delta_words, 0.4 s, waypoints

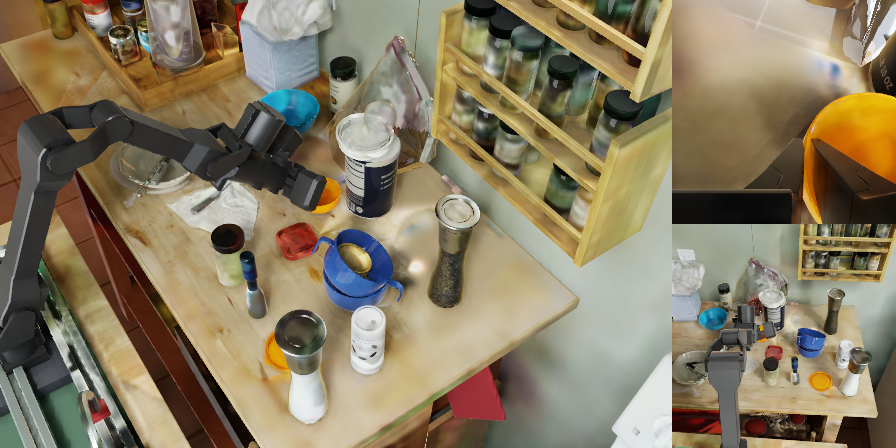R -55 973 979, 59 67 45, 71 -18 -68, 2. Camera 1001, 0 74 67, 100 0 0

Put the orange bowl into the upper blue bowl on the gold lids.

R left 4 up 94 near 77 tipaway 2 cw 15 tipleft 8 close 2
